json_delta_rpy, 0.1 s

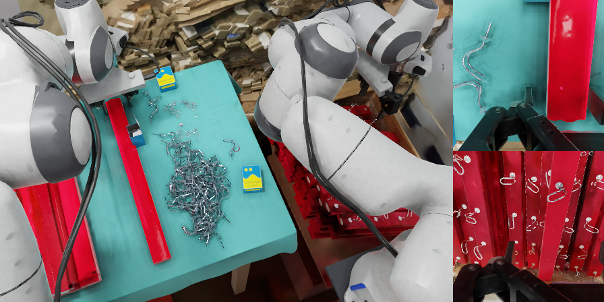R 449 -554 -93, -15 17 -97, 99 6 -14, 88. L 631 110 9, -9 -1 -100, 0 100 -1, 61. Camera -55 69 987, 43 -16 -89, -35 -94 0

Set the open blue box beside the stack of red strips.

{"left": {"grip": 0.75}}
